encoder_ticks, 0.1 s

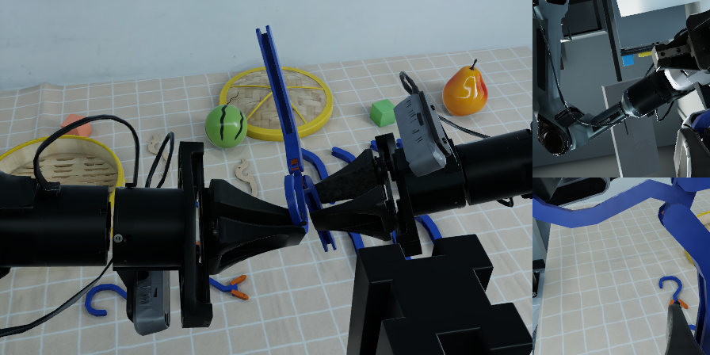R joints 18 75 -46 82 59 -105, 230 -35 255, 15 93 -32, 98 -17 -4, 29. L joints -22 63 -48 -83 67 -70, 152 20 322, -1 -98 -19, 98 -5 20, 6. Camera -111 76 647, 70 -11 -71, -16 -99 0
2254,2901,1519,2982,2717,853,29,1794,2770,1503,1102,2808,1248,6

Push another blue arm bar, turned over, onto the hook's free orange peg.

2254,2901,1519,2981,2718,853,32,1795,2767,1502,1103,2808,1249,0
